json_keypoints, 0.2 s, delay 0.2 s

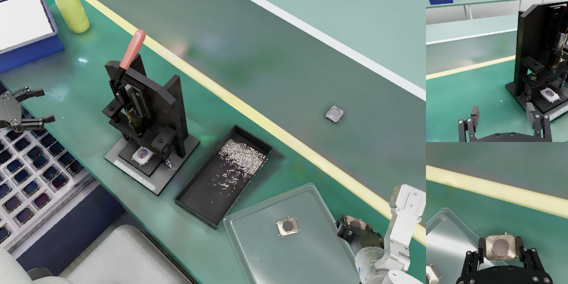R 530 -343 50, 60 20 -77, 31 -95 0, 46. L 259 313 164, 92 -29 -25, -30 -95 1, 71. Camera 234 -197 697, 34 30 -89, 66 -75 0
{"right": {"points": [458.0, -366.9, 143.1, 519.9, -311.6, 50.4, 540.5, -374.6, 50.2]}, "left": {"points": [147.9, 348.5, 193.9, 244.9, 270.1, 164.1, 272.2, 356.5, 163.2]}}

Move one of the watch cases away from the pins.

{"right": {"points": [489.9, -389.0, 109.8, 561.1, -355.4, 18.2, 568.3, -381.4, 18.3]}}
